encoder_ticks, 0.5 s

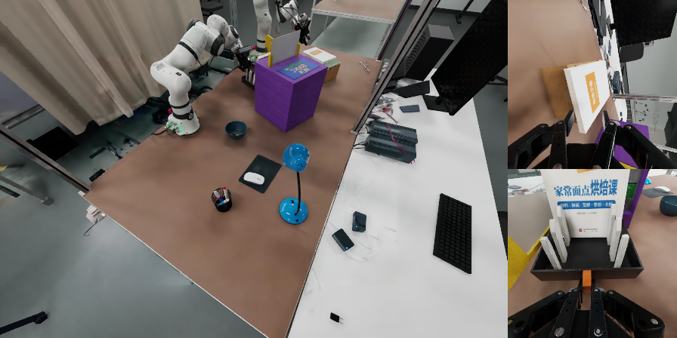R joints 80 62 31 -61 -62 82 139, 75 149 104, 66 -27 -70, -38 -92 0, 15. L joints 34 -16 23 -164 -74 118 60, 351 685 213, 77 -46 -44, 33 -30 89, 53. Camera 856 -1144 861, -29 51 -81, 87 49 -1
2960,2750,2395,1348,1341,2982,3629,15,2433,1870,2315,181,1209,3396,2735,53

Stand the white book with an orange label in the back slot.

2955,2748,2399,1342,1339,2993,3622,0,2460,1898,2380,113,1119,3356,2803,52
